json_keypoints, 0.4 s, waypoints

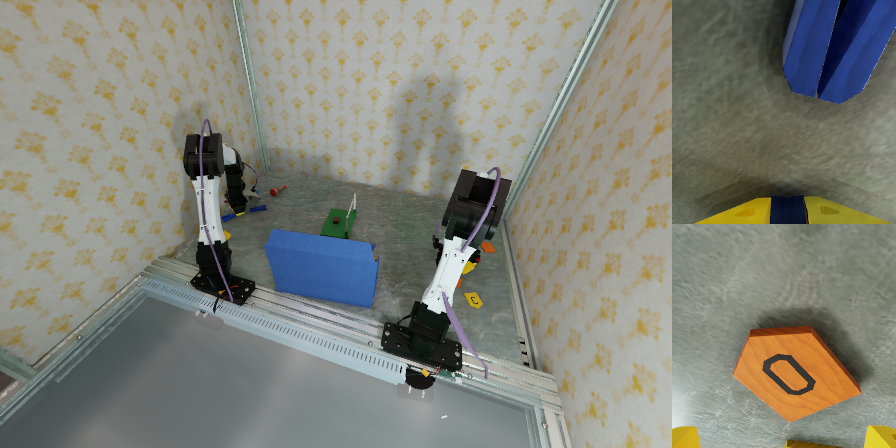R 261 -384 42, -17 -12 -98, 62 -78 -2, 60. L 341 487 13, -11 8 -99, -57 -82 0, 10. Camera -395 -209 710, 73 25 -64, 32 -95 0
{"right": {"points": [281.6, -369.3, 159.7, 235.8, -352.2, 43.0, 285.5, -414.9, 41.7]}, "left": {"points": [353.8, 477.6, 131.6, 331.9, 474.5, 12.7, 349.3, 499.5, 12.7]}}

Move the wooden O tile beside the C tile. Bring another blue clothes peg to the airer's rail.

{"right": {"points": [277.3, -375.3, 190.5, 262.7, -343.7, 68.8, 263.5, -423.9, 74.5]}, "left": {"points": [353.9, 477.5, 131.6, 333.1, 476.4, 12.7, 347.8, 497.4, 12.7]}}
